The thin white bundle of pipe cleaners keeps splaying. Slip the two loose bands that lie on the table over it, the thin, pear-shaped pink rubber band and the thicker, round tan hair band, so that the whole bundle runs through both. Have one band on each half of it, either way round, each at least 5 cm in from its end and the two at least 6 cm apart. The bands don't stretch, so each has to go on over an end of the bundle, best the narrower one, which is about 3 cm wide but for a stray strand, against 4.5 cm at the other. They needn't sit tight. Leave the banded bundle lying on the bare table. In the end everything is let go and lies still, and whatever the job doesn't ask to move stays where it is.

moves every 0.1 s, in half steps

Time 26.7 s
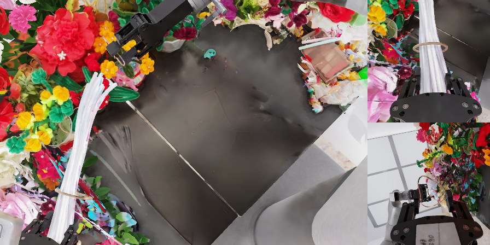C575 R473677324422526443527596507042e595642329 L451691257533562571594484471037e485612167

hold
hold
hold
hold
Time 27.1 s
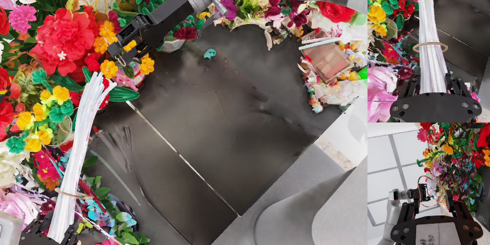C575 R473677324422525443526596508042e595642330 L451691257533562572594483471037e485611167

hold
hold
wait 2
R498504494
R497508490
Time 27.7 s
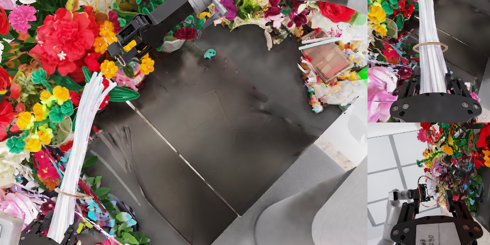C575 R473677324421525444525596508042e595642330 L451691257533562572594484471037e485611167

R493518480
R491522471e497494508
R490518464e498496507
R490512464
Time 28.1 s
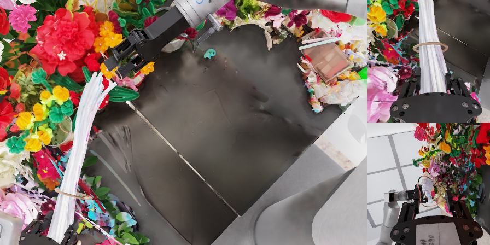C575 R471681319421525444526596508042e594642330 L451691257533562572594484471037e485611167

R483500465
R479496460
R479498463
R479500463e486498496
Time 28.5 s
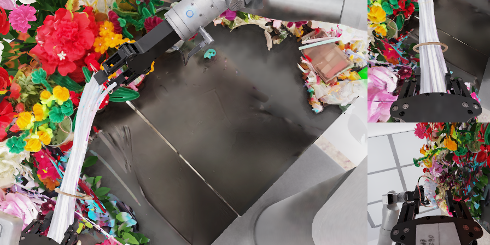C575 R467681312421525444526596507042e592643327 L451691257533562572594484471037e485611167

R480506462e485498497
R480510464
R480506464
R480502462
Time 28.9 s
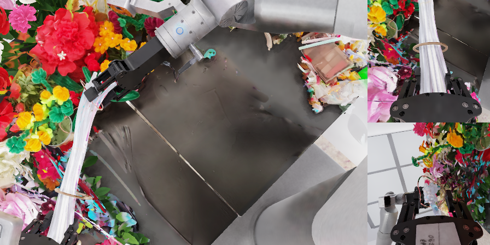C575 R463682306421525444525596508042e590643326 L451691257533562572594484471037e485611167

R487504461
R492508460
R495506467
R495500475
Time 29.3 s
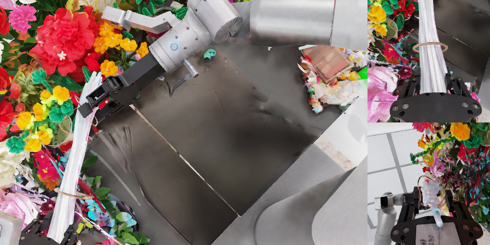C575 R461683300421525444526596507042e588644323 L451691257533562572594484471037e485611167

R497500487
R499500493
hold
hold
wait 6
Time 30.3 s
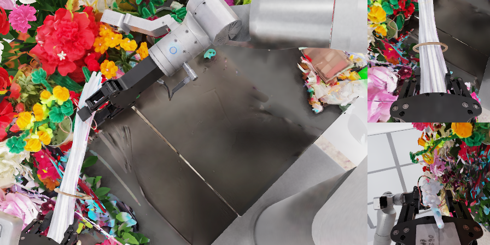C575 R461683299421525443526596508042e588644323 L451691257533562572594484471037e485611167

R500500500498500501528
R500502500500500500528
R500506500500500500520
R500504500
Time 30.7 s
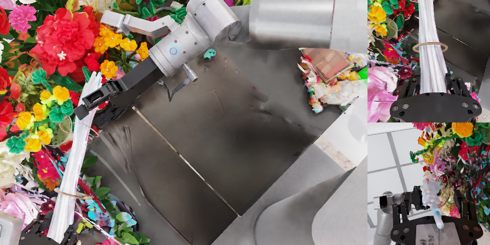C575 R461684298421525443525597507069e589644322 L451691257533562572594484471037e485611167

R513500497
R525494495 Le493488498
R548484488499500496500 Le493486498
R564474485496502493500
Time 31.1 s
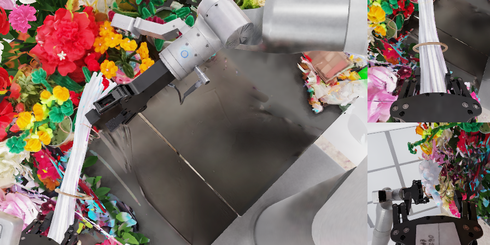C575 R468682296422527443528596507069e595646322 L451691257533562571594483471037e484610167

R554458483491504484500 L512500508500500503490
R538450483488506476500 L524500516
R514438485486508475500 L557502530498506504490
R502442487487508472500 L578502541497508508490
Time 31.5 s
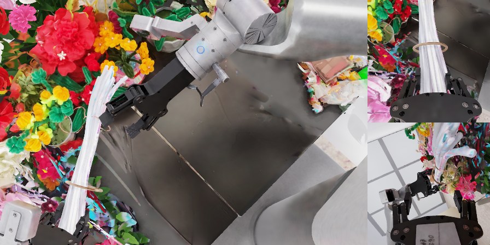C575 R475674292426537444546589497069e602647319 L457691262531564571595487470037e485609166

R495454491492504481500 L594510546497510508490
R493466498495502491500 L599520542495510507490
R495484504 L596536539497510505490
R495490504e495506478 L594544536498510507490
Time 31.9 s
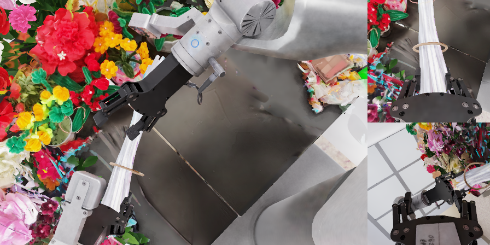C575 R474669291428540443552585494069e601648319 L474697270530568566593493464037e488611165

R497494505e495508475 L584560528498508504490
R497496503 L580568523498508504490
R498498504 L575578517497506505490
L574582516497506505490
